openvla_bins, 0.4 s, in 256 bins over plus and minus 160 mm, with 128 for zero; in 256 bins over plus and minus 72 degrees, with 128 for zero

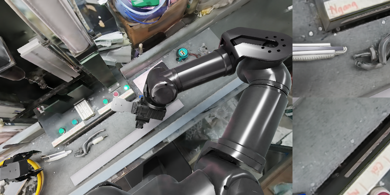R -31 73 669, -21 16 96, 19 -96 20, 99. L -473 281 623, 27 12 96, 26 95 -19, 62. Camera 758, 0 -20 -98

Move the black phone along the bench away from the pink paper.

185 70 139 127 136 159 237 128 128 128 128 128 128 147
